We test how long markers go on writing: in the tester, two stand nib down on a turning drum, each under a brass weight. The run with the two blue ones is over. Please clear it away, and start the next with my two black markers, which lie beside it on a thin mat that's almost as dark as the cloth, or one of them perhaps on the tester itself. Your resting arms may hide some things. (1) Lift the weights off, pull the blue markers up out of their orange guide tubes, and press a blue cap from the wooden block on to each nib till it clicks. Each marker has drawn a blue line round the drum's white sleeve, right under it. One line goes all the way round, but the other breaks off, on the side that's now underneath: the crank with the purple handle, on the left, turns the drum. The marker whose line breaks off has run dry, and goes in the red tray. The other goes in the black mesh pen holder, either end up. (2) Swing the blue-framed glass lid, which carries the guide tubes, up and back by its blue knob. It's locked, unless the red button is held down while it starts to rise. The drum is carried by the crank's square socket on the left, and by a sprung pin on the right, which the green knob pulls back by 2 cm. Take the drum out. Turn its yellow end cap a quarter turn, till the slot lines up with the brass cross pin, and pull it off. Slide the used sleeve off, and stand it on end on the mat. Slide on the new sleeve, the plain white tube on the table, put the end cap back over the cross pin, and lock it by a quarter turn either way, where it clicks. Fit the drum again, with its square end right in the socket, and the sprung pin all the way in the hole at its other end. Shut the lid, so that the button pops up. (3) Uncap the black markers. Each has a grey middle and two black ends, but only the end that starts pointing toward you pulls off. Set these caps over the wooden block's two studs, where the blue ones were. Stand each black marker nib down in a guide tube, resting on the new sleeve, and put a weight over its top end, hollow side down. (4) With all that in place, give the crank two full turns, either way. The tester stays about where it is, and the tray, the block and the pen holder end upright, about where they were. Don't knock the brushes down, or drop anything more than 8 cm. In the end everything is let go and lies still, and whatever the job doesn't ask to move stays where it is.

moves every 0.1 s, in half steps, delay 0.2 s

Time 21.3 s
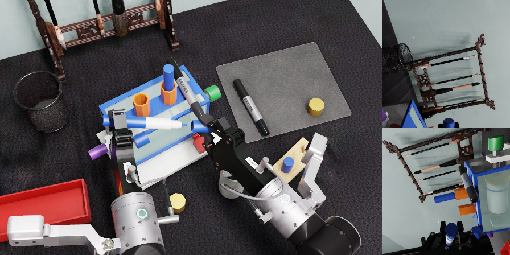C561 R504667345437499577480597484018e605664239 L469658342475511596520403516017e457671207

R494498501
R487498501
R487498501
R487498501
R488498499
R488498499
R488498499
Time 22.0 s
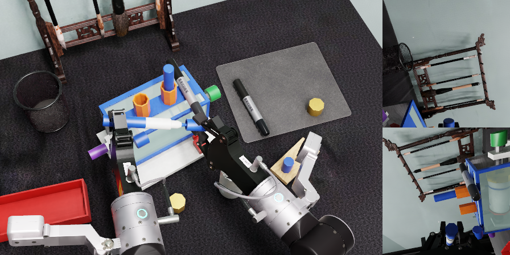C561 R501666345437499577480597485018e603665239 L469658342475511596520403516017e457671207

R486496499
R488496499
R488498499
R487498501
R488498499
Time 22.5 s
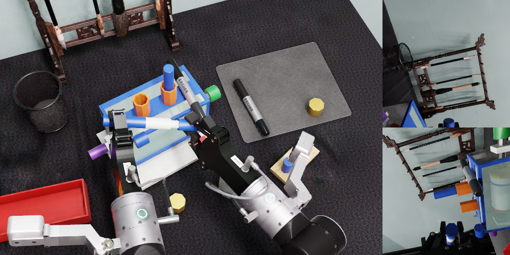C561 R498665345437499577480597484018e601666240 L469658342475511596520403516017e457671207

R488498499
R486498499
R484496498
R482496496 L506500499
R484496498 L502500500
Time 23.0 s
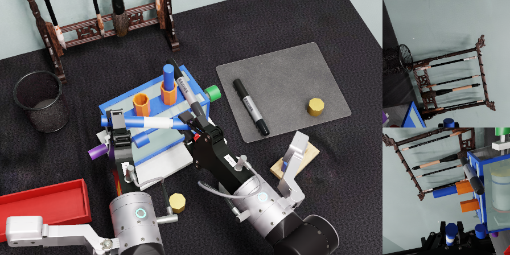C561 R495665345437499578480597485018e598667241 L468658342474511596520403516017e457671207

R482496496 L504500501
R481496495 L508500500
R477496493 L510502500
R500500500500500500490 L512502501
R500500500 L515502499
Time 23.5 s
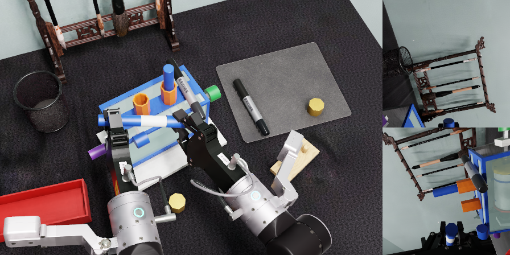C561 R493664346438499578480597485018e596667242 L467658342473511596520403516017e457671208

L516502500
R497500497 L513502499
R497500497 L513502499
R497500497500500500518 L513502499
R497498497500500500518 L513500499
R497498497500498502516 L510500500
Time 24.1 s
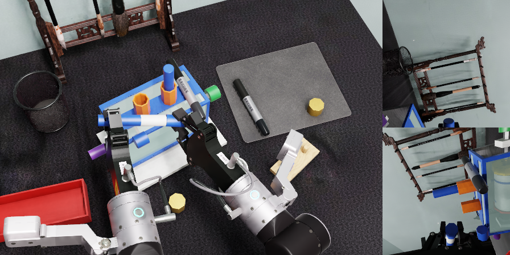C561 R493665346438500579480597485019e596667242 L467658343473511596520403517017e457671208

R500500500500500500505
hold
hold
hold
hold
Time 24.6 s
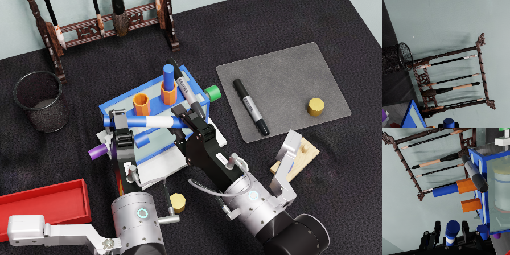C561 R493664346438499579480597485036e596667242 L469658342475511596520403517017e457671207

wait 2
R518502486
R537504472
R563518468505494495500 L497504497498510508490
R577528471513488489500 L493508494498520516490
R597546488527480473500 L482514488495532530490
R607558499537470464500 L479520485493544537490
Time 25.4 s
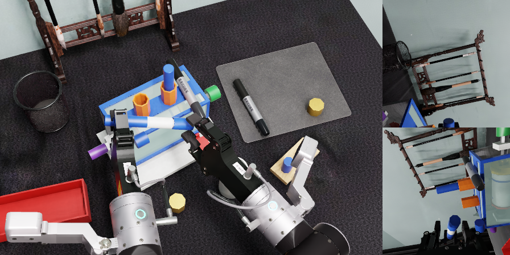C561 R501665341436497576482598489036e605663239 L469658343479511597524404516017e453670206

R607562509543468457500 L471522483494548544490
R597556508543468457500 L469522482493546546490
R579546506543468459500 L469522484493546546490
R570536510545468459500 L470520487494548544490
R557528509544466461500 L466524486493548546490
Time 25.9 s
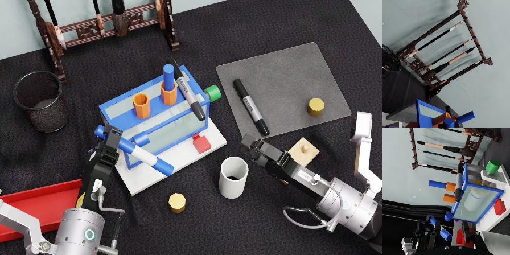C561 R523676340416497555511597523036e627648247 L466664339516515598558418503017e427658200

R551526510544466461500 L466522486493546546490
R547522509544466461500 L466522488493546546490
R545520509544466463500 L468522488494548544490
R543516510546468464500 L465522490494546544490
R540516512546468464500 L465520490494546544490
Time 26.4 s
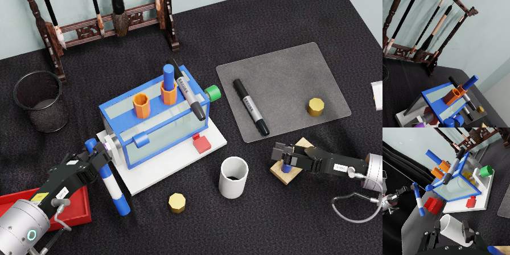C561 R536684340404512527527572564036e634638259 L462669334548533581580445475017e408641203

R539516509546466464500 L469518491494546544490
R541514510546466462500 L467516492494546542490
R539514509544468463500 L469516491494546542490
R537512507541468466500 L469516493494546542490
R532510505534474471500 L475514492494548542490
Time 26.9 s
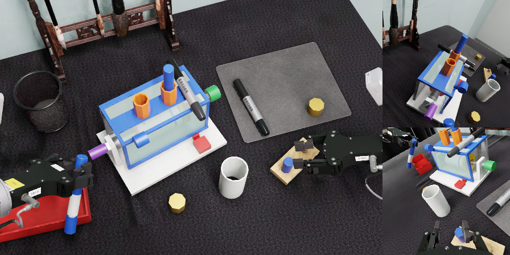C561 R546689341408538508520530593036e635631267 L455676330561559553577474441017e402631215

R525506506528478476500 L475514492494548542490
R516504504520484484500 L477512493495548540490
R510502500514490491500 L477514493495546540490
R506502499507494496500 L479514493495542538490
L481512493496538534490
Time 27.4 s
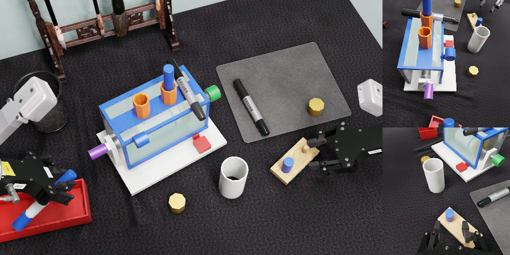C561 R553692342417555502504502600036e636626271 L449682325550583523549494413017e402623231

L484526496496530526490
L488538497497524520490e507472532
L495550495498514510490e503480521
L492550500499504504490
L496554499
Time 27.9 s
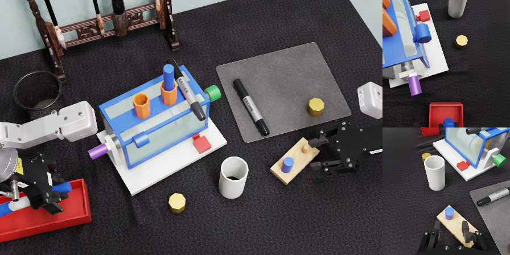C561 R553692342418556502502500600036e636626271 L445689323534594508524500403017e404618240

L499556498
L499548496
L499538498e502496509
L500520498e501490506
L494506499
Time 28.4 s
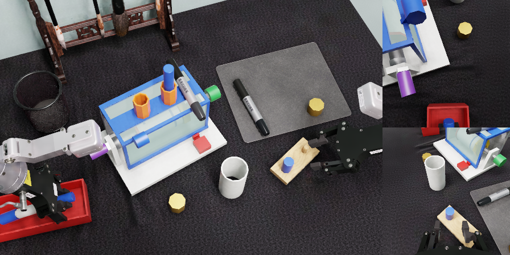C561 R553692342418556502502500600036e636626271 L445701323533594508523500403017e405620242

L496502501
hold
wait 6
R484516500 L500500500500500500520
R467532498 L500500500500500500520
R451542499 L500500500500500500517
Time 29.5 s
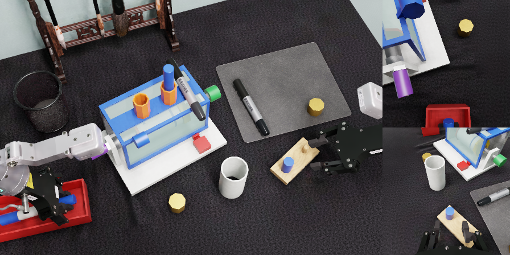C561 R553693342418557502502500600036e636627271 L445703323533594508523500403018e405619243

R448544502498502500500
R456532502 L500476500
R469520501 L500454500e490466500
R487508503 L510426509507494496500e481460485
R496504501 L517412516514488491500
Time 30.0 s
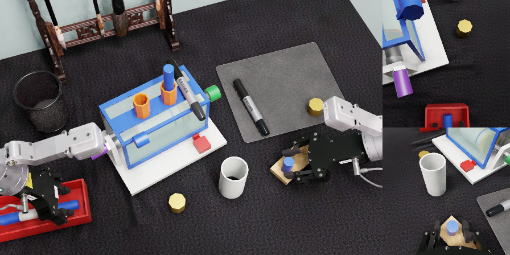C561 R542702341418557502502500600036e631634273 L445700323533594507523499403036e405618242

L537418527527476482500
L549432536537466474500
L557442530538464470500
L557444528540464468500
L559450528540462468500
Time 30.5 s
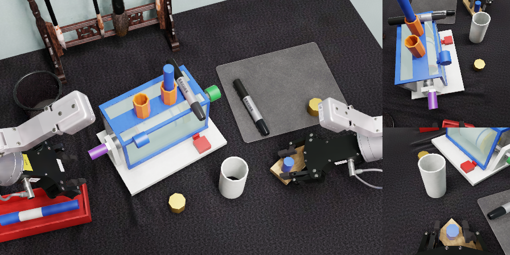C561 R541702341418557502502500600036e630635273 L453681331543583535543516411036e400615233

L561456527538462468500
L566464526538464468500
L566470526538464468500
L570482525539466466500
L572486527539466466500
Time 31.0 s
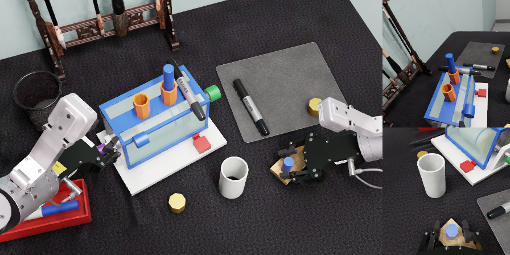C561 R541702341418557502503500600036e630635273 L466667342540548578577528443036e400623222

L572498527537466466500
L571504529537464466500
L567510528534466467500
L566510526534470469500
L552506533529474474500e613578535
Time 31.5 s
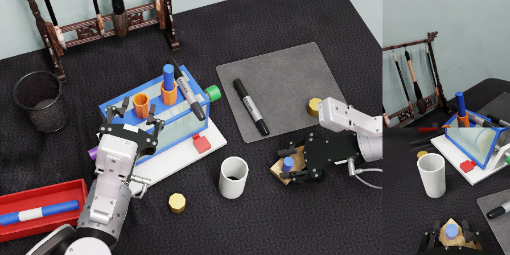C561 R541702341418557502503500600036e630635273 L481662351517505598597518482036e414644228

L544506539522478478500e607558535
L521498550511486488500
L511496558503496495500
L498488551
L500488537
